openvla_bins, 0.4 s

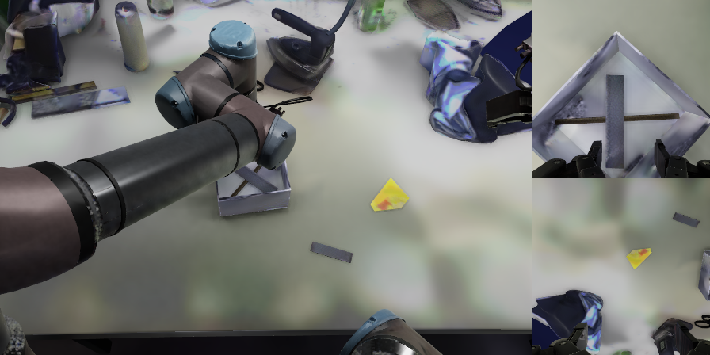R 356 -82 571, 0 6 100, -100 0 0, 87. L -60 -56 916, -2 54 84, -64 64 -43, 56. Camera 856, 2 -54 -84

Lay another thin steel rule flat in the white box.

128 128 128 128 128 128 254 85 124 95 128 128 128 254
